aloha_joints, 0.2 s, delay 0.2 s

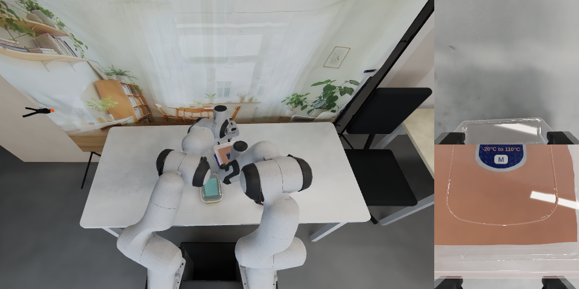R joints 1 16 9 -144 -7 162 43, 464 -127 92, 5 1 -100, 32 -95 0, 58. L joints -24 53 3 -75 -10 124 11, 673 -57 85, -9 -7 -99, 32 -95 4, 59. Camera -148 -40 1255, 57 2 -82, 2 -100 -1
[-0.412, 0.919, 0.049, -1.317, -0.171, 2.170, 0.186, 0.75, 0.021, 0.271, 0.162, -2.516, -0.127, 2.836, 0.757, 0.74]

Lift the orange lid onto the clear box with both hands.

[-0.443, 0.942, 0.052, -1.327, -0.155, 2.175, 0.165, 0.76, 0.033, 0.330, 0.135, -2.487, -0.139, 2.930, 0.772, 0.77]
